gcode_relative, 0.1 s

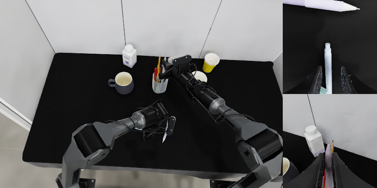R 480 -47 213, 83 47 -31, 46 -88 -11, 9. L 243 21 32, 4 12 -99, -97 24 -1, 25. Camera -48 51 900, 48 0 -88, 2 -100 1

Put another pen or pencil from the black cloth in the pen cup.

T1 G91 G1 X-1.8 Y-0.7 Z-14.3 A0.0 B0.0 C0.0 S6.7
T2 G91 G1 X0.0 Y-0.1 Z-4.5 A-0.2 B-0.1 C0.0 S26.0
